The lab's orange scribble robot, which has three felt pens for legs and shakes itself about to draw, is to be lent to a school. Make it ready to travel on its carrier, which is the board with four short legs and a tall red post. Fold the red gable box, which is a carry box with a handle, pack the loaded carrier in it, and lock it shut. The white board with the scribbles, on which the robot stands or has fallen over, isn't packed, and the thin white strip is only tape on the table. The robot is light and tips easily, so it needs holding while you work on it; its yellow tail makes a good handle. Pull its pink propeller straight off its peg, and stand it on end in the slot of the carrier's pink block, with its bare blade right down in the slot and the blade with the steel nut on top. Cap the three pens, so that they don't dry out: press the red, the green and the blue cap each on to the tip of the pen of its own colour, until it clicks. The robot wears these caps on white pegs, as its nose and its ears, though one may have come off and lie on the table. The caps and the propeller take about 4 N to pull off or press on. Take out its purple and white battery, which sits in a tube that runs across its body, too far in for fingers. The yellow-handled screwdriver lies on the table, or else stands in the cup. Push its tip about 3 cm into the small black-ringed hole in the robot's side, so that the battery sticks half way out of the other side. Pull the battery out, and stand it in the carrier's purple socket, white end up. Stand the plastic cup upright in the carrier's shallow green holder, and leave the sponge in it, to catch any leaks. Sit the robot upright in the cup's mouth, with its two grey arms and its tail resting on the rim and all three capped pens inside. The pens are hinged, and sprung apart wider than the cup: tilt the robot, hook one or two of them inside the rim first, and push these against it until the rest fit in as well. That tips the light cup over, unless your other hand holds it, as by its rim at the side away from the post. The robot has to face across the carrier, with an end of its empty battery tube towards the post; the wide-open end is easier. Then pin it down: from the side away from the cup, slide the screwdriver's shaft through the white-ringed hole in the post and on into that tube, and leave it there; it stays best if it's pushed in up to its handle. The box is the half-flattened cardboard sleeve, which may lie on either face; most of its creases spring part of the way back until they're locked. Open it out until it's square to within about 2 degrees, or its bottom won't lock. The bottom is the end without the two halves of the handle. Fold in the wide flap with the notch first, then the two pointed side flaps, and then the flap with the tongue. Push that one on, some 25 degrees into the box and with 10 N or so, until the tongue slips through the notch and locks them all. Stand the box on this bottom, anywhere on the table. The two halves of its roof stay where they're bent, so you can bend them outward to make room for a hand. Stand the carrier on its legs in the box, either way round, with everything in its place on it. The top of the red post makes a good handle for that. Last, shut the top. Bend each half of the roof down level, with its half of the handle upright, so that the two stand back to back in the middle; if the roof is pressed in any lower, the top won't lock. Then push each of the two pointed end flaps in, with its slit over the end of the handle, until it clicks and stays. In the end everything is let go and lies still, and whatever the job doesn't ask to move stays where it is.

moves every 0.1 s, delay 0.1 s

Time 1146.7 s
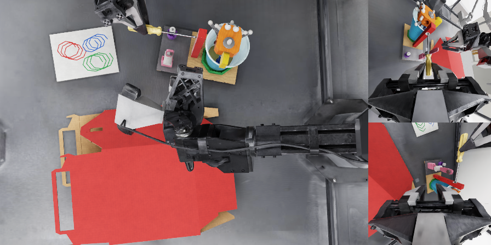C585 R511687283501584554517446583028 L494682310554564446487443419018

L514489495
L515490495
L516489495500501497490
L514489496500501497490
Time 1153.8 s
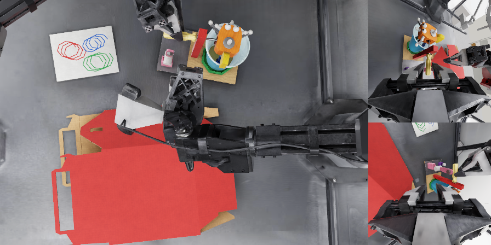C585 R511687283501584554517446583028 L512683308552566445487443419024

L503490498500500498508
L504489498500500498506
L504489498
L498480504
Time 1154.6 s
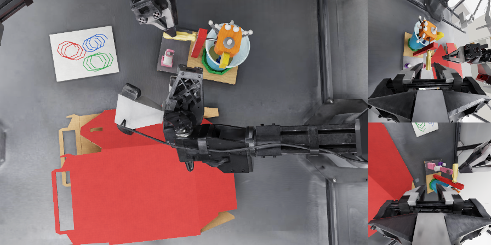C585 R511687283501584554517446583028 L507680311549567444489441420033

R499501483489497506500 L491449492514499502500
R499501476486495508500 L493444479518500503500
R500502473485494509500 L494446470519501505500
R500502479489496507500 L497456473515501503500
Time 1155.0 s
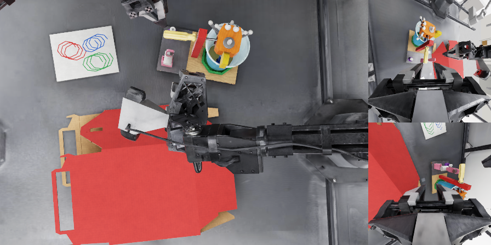C585 R511687277492590543517459589028 L503670311544578456496453412033

R500501479490496507500 L494459472514501502500
R500502476489494508500 L491460472515500503500
R499501477490494507500 L491462475513500502500
R499502476491494507500 L491462470512502501500
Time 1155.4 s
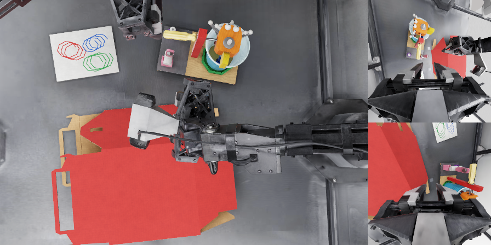C585 R510687270482594530515472595028 L500661303537588470499468405033

R500503473491494508500 L488462468513501501500
R499502470490493509500 L486461467514501502500
R500502469491492510495 L485462464513502501500
R501503470491493510495 L483464464513502501500
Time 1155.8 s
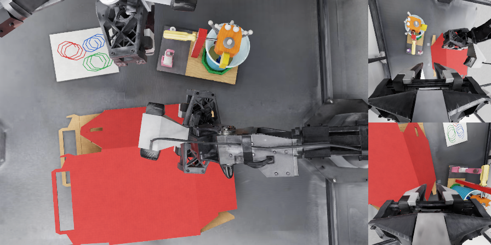C585 R510687262471594519511484598027 L496652294531594483500482402033

R501502470491493510500 L482466465512501501500
R502503470492493509500 L480467465512501501505
R503503470492493509500 L478469465512501500505
R504504469492492510500 L477470465512502500500
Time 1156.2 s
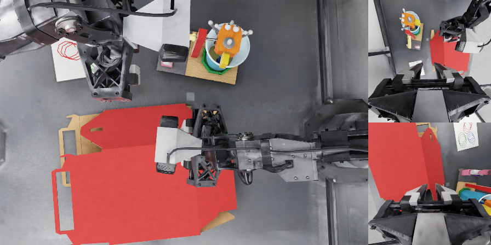C585 R511687253459591507505494600024 L490644283525597497499497400036

R503504478495495506500 L485478475508501499500
R504503479495495506500 L483481476507501499500
R505504476494495508500 L479481476509500500500
R507504471493494510500 L474477470511501500500
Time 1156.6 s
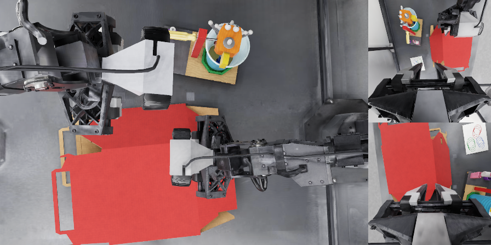C585 R512688246450587499499501600024 L483639275522597507498508400038

R505504479495495507500 L482482475507502499500
R507505479495495506494 L481484477507502499500
R509505477494495508494 L476485479509500500500
R511506472493494510500 L471483472511501499500
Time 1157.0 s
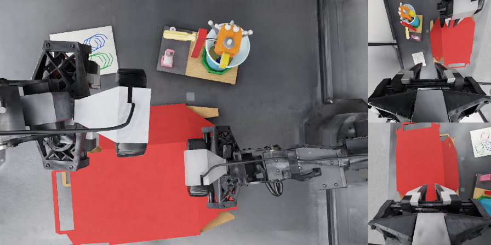C585 R514688239442581490493507600020 L476634267520596517496518402038

R508506479496496507500 L480487477507502499500
R510506480496496507500 L478489480508502498500
R514507477495495509500 L473491482511500499500
R517506474493495510500 L469490476512501498500
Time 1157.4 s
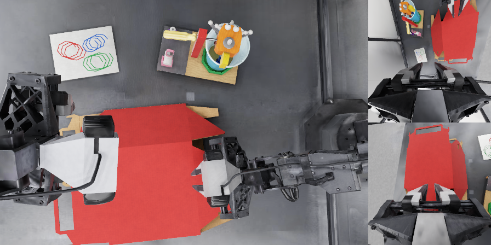C585 R518688232434573482487512598018 L468631260519594528495530405038

R521507473493495511500 L468493474514502498500
R524509474493495512500 L466495476516502497500
R520508480495496510500 L474496482514502497500
R522509483495497509494 L476500483515502496505
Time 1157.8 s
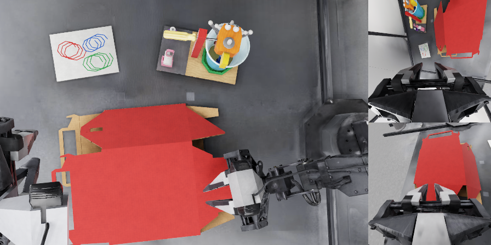C585 R525689223426561472479518596018 L456630251520588544493546411038

R525510485495498510494 L476503485517502494505
R528510487495498510495 L479506481519505491500
R528510490496498510500 L482508480520506490500
R525510495497500508500 L488510481519506489500
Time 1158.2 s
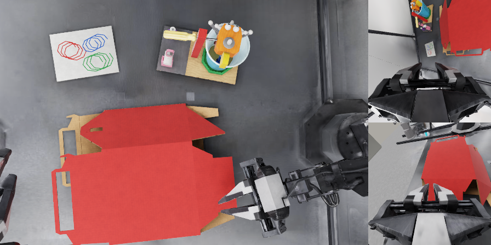C585 R533690218419548466474522594012 L448632245527575560493564423042

R522511498498501507500 L491511482518507488500
R520512501500501505500 L495512481517508487500
R519513504501502504500 L496513479516509486500
R516513505502502503500 L499515478515511486500
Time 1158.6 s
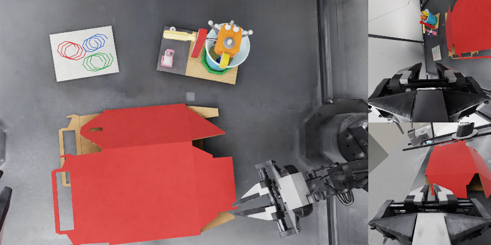C585 R540691217414538465472523593011 L444637239541556572496580440042

R514512505503502503500 L500517476514512486500
R513513507503503502500 L502519475514513486500
R512513507504503502500 L502521474513514487500
R510514508505504501500 L502524473513516487505
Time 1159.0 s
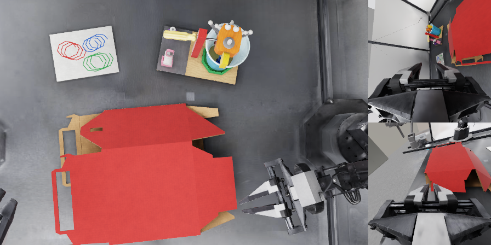C585 R544693218411533468474522594011 L444643232558536573502589454042

R509514509505504501500 L502526473512518487505
R508514509506504501500 L501528473511519489500
R507514509507505500500 L500530474510519490500
R506514508507505499495 L499532477510519492500
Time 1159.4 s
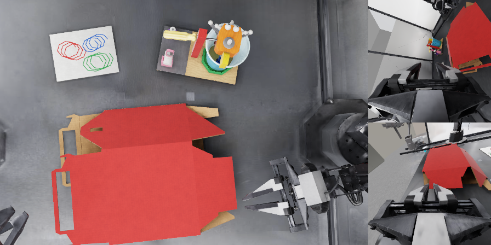C585 R546695219409531473479519596011 L445653224576518563506594466046

R505514508507505499495 L499535479509519494500
R503514507507505500500 L498537480509520496500
R502514506507506500500 L497539482509520497500
R502510504506504500500 L497528487507515498500
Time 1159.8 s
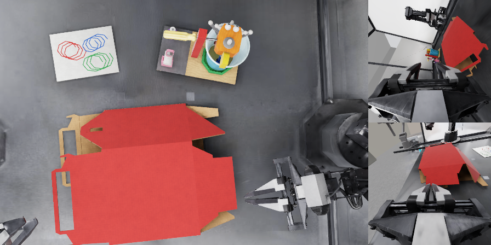C585 R547698221407533481485514598003 L445665218589507545505597476046

R501510503506504499500 L496529493506513500500
R501512504507506499500 L496535498507514502500
R501511502506504499500 L496530498506512502500
R502511501506504499500 L495530502506511504500
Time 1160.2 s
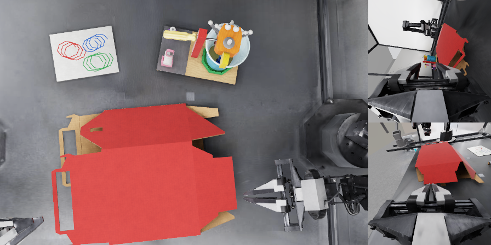C585 R547700222407534488491510599003 L444676217595505531500599483046

R502512503506505499500 L494533505506511505500
R502513502507505499500 L494534507507510506500
R502510502506503499500 L495523504505507504500
R501508503505503499496 L496519504504506503500
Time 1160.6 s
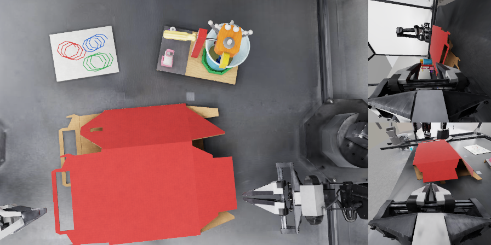C585 R547703221407535494496507600003 L442687219597510520492599490046

R502508503505503499500 L496518504503506503500
R502509503505502499500 L496518504504506503500
R502508502505502500500 L496515504503505502500
R501506503505502500500 L497512503502504502500
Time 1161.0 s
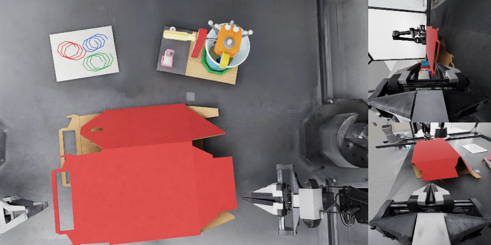C585 R547705221407536498500505600000 L441693220598514515487599495046

R502506503504501500500 L497511503502503501500
R502506503504501499500 L497510503502503501500
R502506503504501499500 L497509503502503501500
R502506502504501499500 L497509503502503501500
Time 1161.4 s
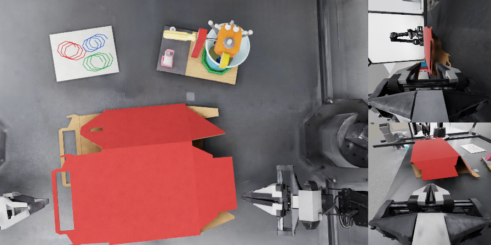C585 R547706221407536500502504600000 L441697221598516512484599497046

R502506503504501500500 L498507503502502501500
R502505503504500500500 L498504502
R502504503504500500500 L499502502
R502503503503500500500 L499501501
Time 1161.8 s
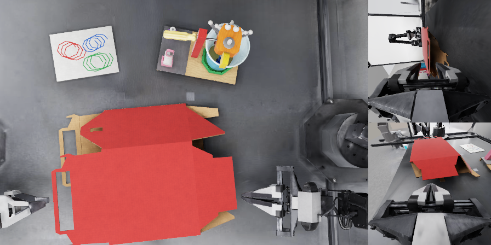C585 R547706221407537501503503600000 L440698221598517510483598499046

R502503503503500500500 L499501502
R502503503503500500500 L499501502
R502503503503500500500 L499501502
R502503503503500500500 L499501502
R502503503503499500500 L499500502
R501503503503499500500 L499500502
R501503503503500500500 L499500502
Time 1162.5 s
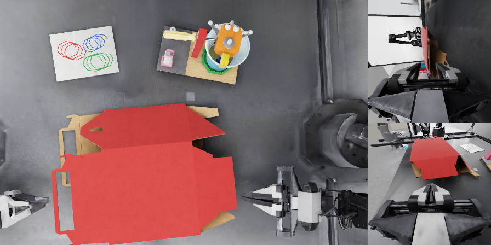C585 R547706221407537501503503600000 L440699221598517510483598499046

R502503504503500500500 L499500502
R502503504503500500500 L499500502
R501503504503500500500
R501503504503500500500
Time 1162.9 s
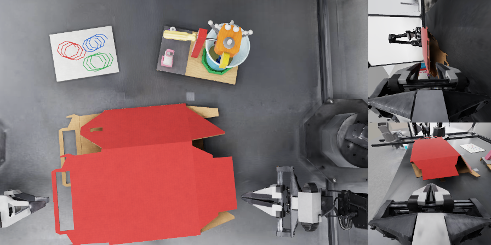C585 R547706221407537501503503600000 L440699221598517510483598499046

R502503504503500500500
R501503505503500500500
R501503505503500500500
R502503504503500500500
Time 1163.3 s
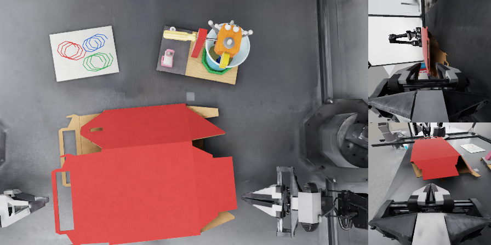C585 R547706221407537501502503600000 L440699221598517510483599499046

R502504505504501500500
R502504505503501500500
R502504504503500499500
R502503503503500499500
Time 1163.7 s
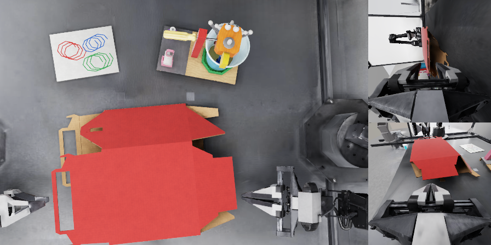C585 R547706221407537502503503600000 L440699221598517510483599499046

R501503504503500500500
R501502504503500500500
R501502504503500500500
R501502504
R501502504
R501502504 L515500500
R501502504 L530498501
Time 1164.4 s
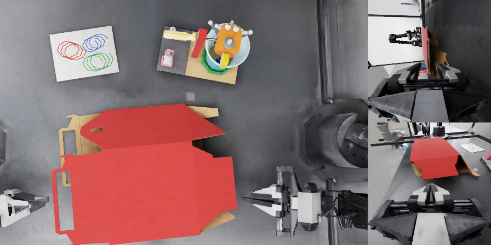C585 R547706221407537502503503600000 L441699221598517509483599499046

R501502504 L530499505
R501503503 L532498501
R501502502 L536497495
R501502502 L529496498
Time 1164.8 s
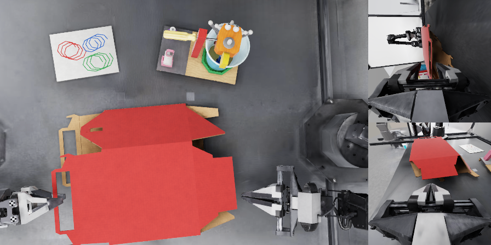C585 R547707222407537502503501600000 L451699223598517510483598501046

R501501502 L526496499
R501501502 L525495495
R501501501 L520496498498500499460
L511496498499500499460
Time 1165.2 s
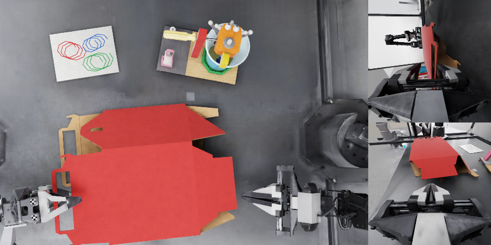C585 R547707222407537502503501600000 L459699224598518510482598500039

R501501501 L505496496499500499468
R501501501 L504496496499500499488
L504496497
R501501501 L503496497
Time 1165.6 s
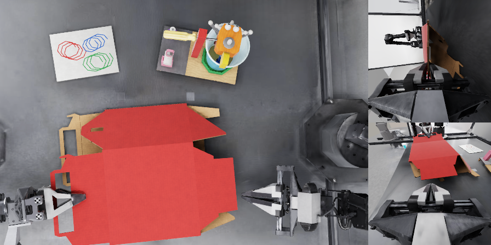C585 R547707222407537503503501600000 L461699224598518510482598500003

L503496497
L503496497
L503496497
L503496487
L504496477
L503497471
L502498472
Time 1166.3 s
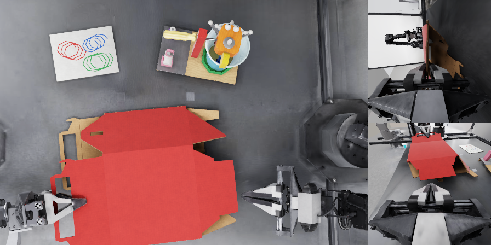C585 R547707222407537502503501600000 L461698220598517511483598500003

L502498476
L502497484
L502498487
L502498487
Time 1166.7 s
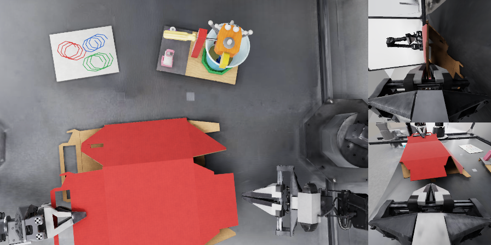C585 R547707222407537502503501600000 L461698214598517511482598500003

L502497485
L502497485
L502497485
L503497486
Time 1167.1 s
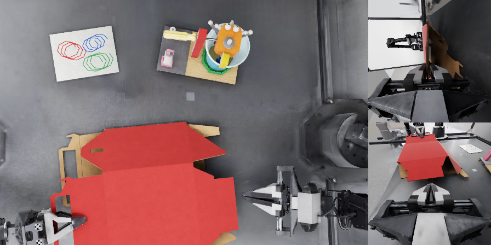C585 R547707222407537503503501600000 L461698212598517511482598500003

L502497488
L502497491
L502497493
L502497493
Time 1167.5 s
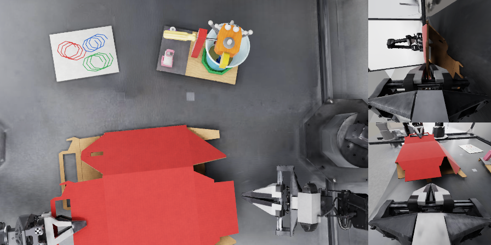C585 R547707222407537503503501600000 L461699210598517511482598500003

L502497493
L502497494
L502497494
L502497494
L502497494
L502497494
L502497494
L502497495
L501498496
hold
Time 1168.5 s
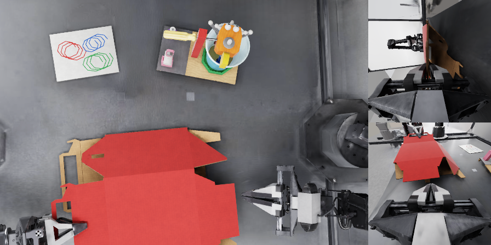C585 R547707222407537503503501600000 L462698209598517511483598500003

L501498499
L501498499
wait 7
R492505497500497500500
R483510493501495500500
R475508494501496500500
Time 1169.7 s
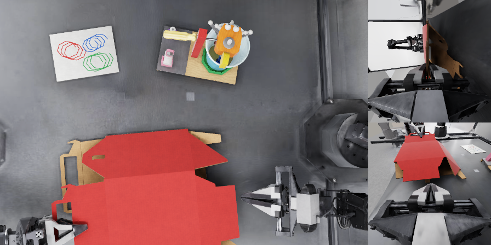C585 R546708221407537500500500600000 L462698208598517510483598500003

R471503493
R479489494
R487477495
R493464493497499502500
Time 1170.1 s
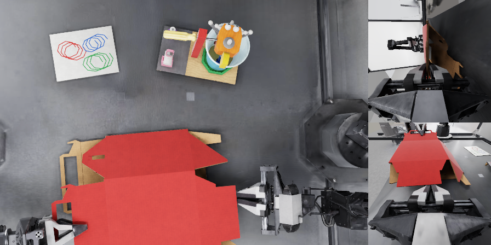C585 R539709221408538499497497600000 L462698208598517510483599499003

R495457495497500502500
R490456496497501501500
R485457495496501501500
R477461494496501501500
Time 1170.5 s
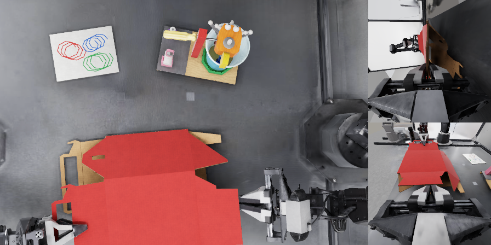C585 R538696220407538498496496600000 L462698208598517510483599499003

R471464493496501501500
R465470493497501501500
R461473492497501502500
R460480493497500502500
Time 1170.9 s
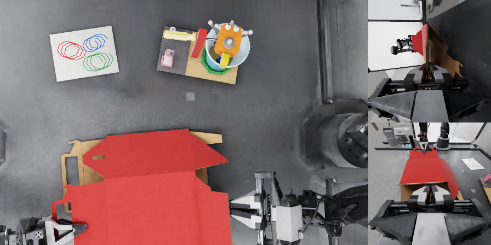C585 R529687219408539498497497600000 L462698208598517510483599499003

R459485493498500502500
R486490495499499502514
R513493497499499503507
R520493498499500503500
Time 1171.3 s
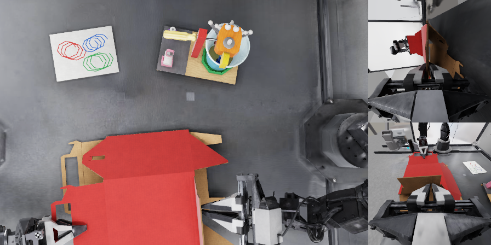C585 R522685219408539499498498600005 L462698208598517510483598499003

R527494497
R533496499
R528497499
R526501501499498500505
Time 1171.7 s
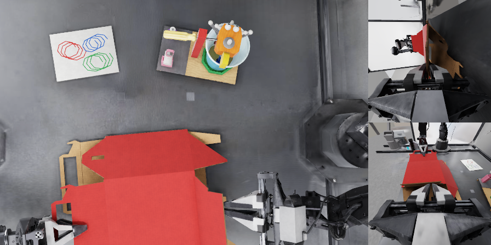C585 R532685219407537499498499600004 L462698208598517510483599499003

R527507502499498499505
R521515502499497498514
R513522502499497497512
R501530504500497495518
